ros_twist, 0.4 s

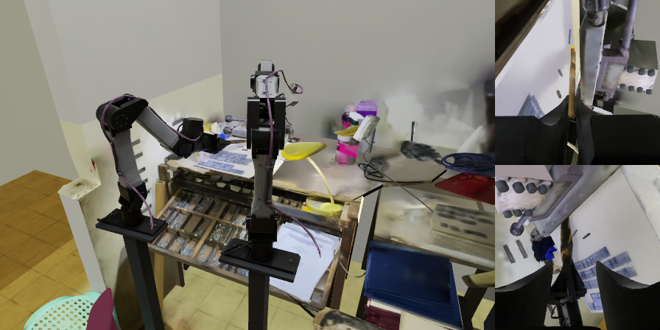R 395 -89 281, 70 13 -70, -50 -61 -61, 50. L 409 57 162, 95 -19 -25, 25 -5 97, 6. Camera -669 -429 683, 83 30 -47, 34 -94 0

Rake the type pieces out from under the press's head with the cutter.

right_twist: {linear: {x: 0.000, y: 0.000, z: 0.000}, angular: {x: 0.00, y: 0.00, z: 0.00}}
right_gripper: {position: 0.050}
left_twist: {linear: {x: 0.001, y: 0.000, z: -0.001}, angular: {x: 0.00, y: 0.00, z: 0.01}}
left_gripper: {position: 0.000}
